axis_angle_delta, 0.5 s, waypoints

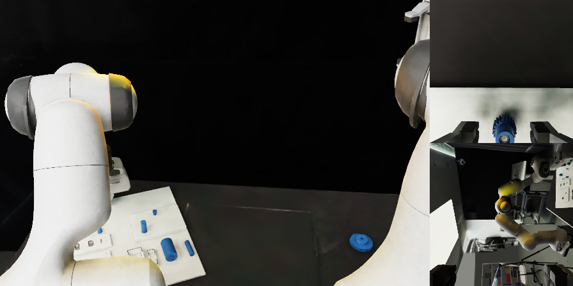R 401 -310 615, -40 91 -10, 4 -10 -99, 78. L 576 425 29, 0 0 -100, 37 -93 0, 44. Camera -387 31 880, 84 3 -54, 4 -100 0

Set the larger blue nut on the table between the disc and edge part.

right position: 0.0 0.0 0.0; rotation: -0.23 0.40 -0.89 0.2
left position: -0.2 -0.1 0.2; rotation: -0.41 0.51 -0.76 0.3; gripper: 2.4
